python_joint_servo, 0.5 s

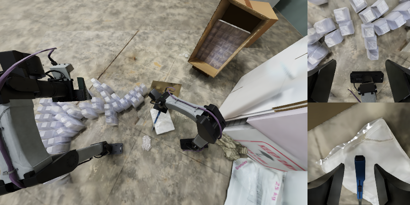R joints 42 109 74 -50 14 69, 267 -80 43, 23 -12 -97, -45 -89 0, 52. L joints 11 85 110 -88 6 10, 272 351 319, 47 -2 -88, -1 -100 1, 87. Camera 64 2 742, 36 -4 -93, -6 -100 3
right.servo_j([0.740, 1.903, 1.299, -0.870, 0.244, 1.196])
right.gripper.move(0.052)
left.servo_j([0.196, 1.484, 1.919, -1.530, 0.104, 0.171])
left.gripper.move(0.087)

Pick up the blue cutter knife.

right.servo_j([0.740, 1.906, 1.304, -0.871, 0.237, 1.193])
